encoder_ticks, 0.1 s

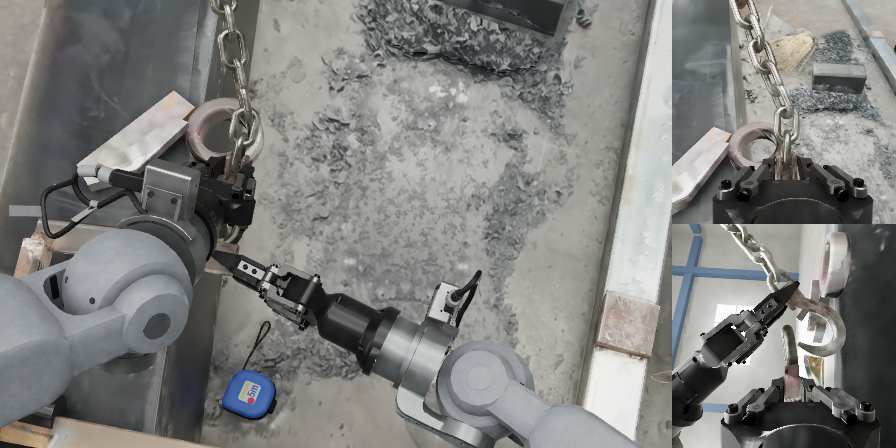R joints -54 65 -13 91 104 -14 -16, 465 97 63, 60 80 2, 7 -2 -100, 16. L joints -18 -43 78 -107 -100 13 -39, 565 65 69, 66 -31 -69, -42 -91 0, 23. Camera 126 34 973, 36 -6 -93, -17 -99 0
1430,2784,1905,3079,3226,1892,1862,16,1838,1557,2931,827,909,2190,1609,23

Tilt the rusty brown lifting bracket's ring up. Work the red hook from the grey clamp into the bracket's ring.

1431,2786,1904,3074,3227,1890,1861,0,1838,1553,2932,836,904,2200,1625,0
